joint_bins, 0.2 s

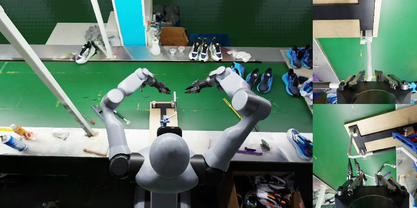R joints -94 -69 32 85 -66 -10 57, 547 -143 356, 16 66 -73, -97 24 0, 29. L joints 142 72 -83 -49 98 -2 -60, 644 -39 203, 2 -73 -69, 100 4 0, 24. Camera -192 33 1330, 54 2 -84, 3 -100 -1

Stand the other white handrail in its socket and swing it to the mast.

128 128 128 128 128 128 128 82 127 100 128 94 119 124 155 67
